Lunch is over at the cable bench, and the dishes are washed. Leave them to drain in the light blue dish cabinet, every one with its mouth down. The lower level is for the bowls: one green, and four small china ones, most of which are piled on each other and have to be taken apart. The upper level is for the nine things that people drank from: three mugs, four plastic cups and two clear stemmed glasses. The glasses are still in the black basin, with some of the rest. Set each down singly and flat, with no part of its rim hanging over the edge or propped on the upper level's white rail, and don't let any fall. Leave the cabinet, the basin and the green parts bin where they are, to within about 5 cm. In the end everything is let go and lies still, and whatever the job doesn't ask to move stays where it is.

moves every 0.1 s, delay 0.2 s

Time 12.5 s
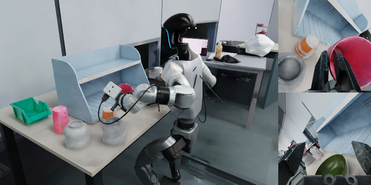C522 R529593556407472474462563568084e601596535 L479587452460525588560434546008e539569415

R495480495488498510500 L515503543514507496493
R496485496492498507500 L512502531510505497493
R496486496492498507500 L512501531510506496493
R496484496491498508500 L513501536511506496493
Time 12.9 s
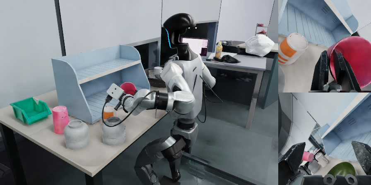C522 R527587555411461478456567559084e599597534 L482589465466514593560427533008e540576416

R495481495489498510500 L516501544514507495493e497527510
R496486495492498507500 L513500532510506496493e499522509
R494486494493498506500 L514500532510507495493
R491484494493498506500 L516500536510507494493
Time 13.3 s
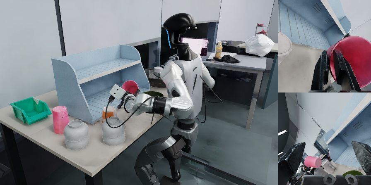C522 R526582554414452482450569552084e598599533 L484590476470504595559422521008e539583419

R489481493492498507500 L518499544513508494493
R492486494494498505500 L515498532510506496493
R496492495497498503500 L515497532510507495493
R498496496498498502500 L515496537510507495493
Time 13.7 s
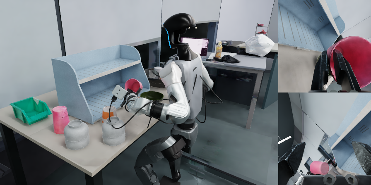C522 R523578553417446486446570546084e596600532 L487590487476494597556418509008e537591423

R499497497 L517494544512508494493
R499497497 L516495532509507495493
R499498497 L516494532509507495493
R499498497 L516492537510507495493
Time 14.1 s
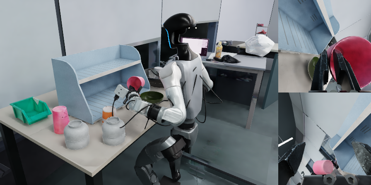C522 R523577553417445486446571545084e596600532 L490590499480485597552415498008e535598429

R500499498 L518490544512508495493
L516493532508508496493
L516492531507508495493
L516489535508508494493
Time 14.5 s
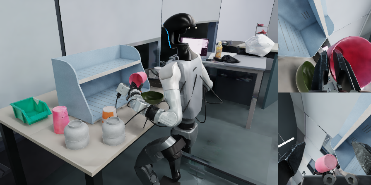C522 R523577553418445485445570544084e596600532 L492588509483477596548413488008e533603436

L517485542511508494493e496517537
L516489530508507496493e499511528
L517489531507507496493
L518487534507508496493
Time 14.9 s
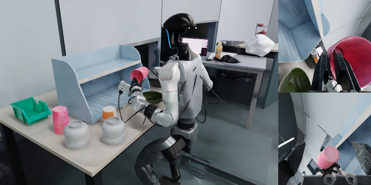C522 R523577552418445485444570544084e596600532 L493586521485468594540412476008e531608447

L517483537509508496493
L517486530508508496493
L516487525507507497493
L516487522506507498493
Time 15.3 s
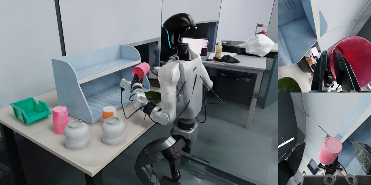C522 R523577552418444485444570544084e596600532 L495584531487463592535411469008e530610456

L515486519506506499493
L515487516506506500493
L515487513505505500493
L515486512506505500493
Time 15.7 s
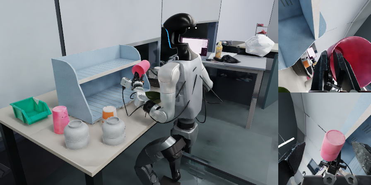C522 R523577552418444485444570544084e596600532 L496583537488460591530411465008e529611461

L515486511506505500493
L514486512506506501493
L515485511505506501493
L514486508505505501493
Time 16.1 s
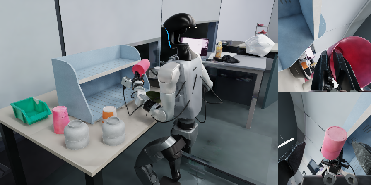C522 R523577552418444485444570544084e596600532 L496583540488459590528411463008e529611463

L514487505504505502493
L514487504504504502493
L514486504504505502493
L514486503504505502493
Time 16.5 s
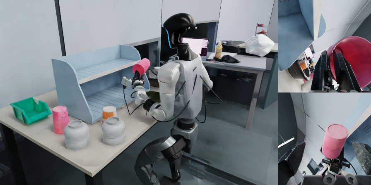C522 R523577552418444485444570544084e596600532 L496582541488458590528412462008e529611465

L514487503504505502493
L511489502504504501493
L507492501503502501493
L503495500
